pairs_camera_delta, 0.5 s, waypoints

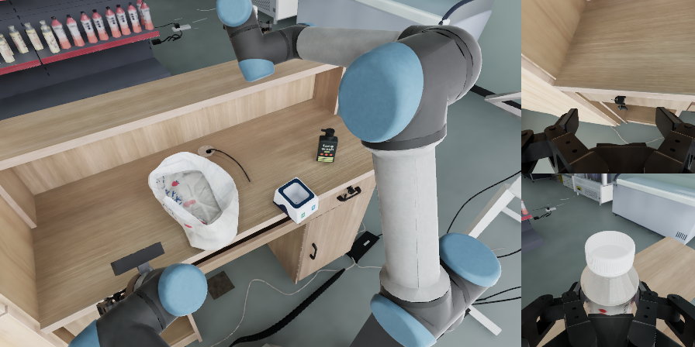R -28 -432 947, 11 -26 96, 99 8 -9, 52. L -292 262 692, -61 30 73, 69 -25 68, 85. Camera 777, 0 -70 -71

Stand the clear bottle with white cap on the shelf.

R: position x=-3 y=-4 z=+2 rotation rx=+0.4 ry=+0.3 rz=+0.7 grip=-40 | L: position x=+0 y=+0 z=+0 rotation rx=-0.1 ry=+0.1 rz=+0.0 grip=+1
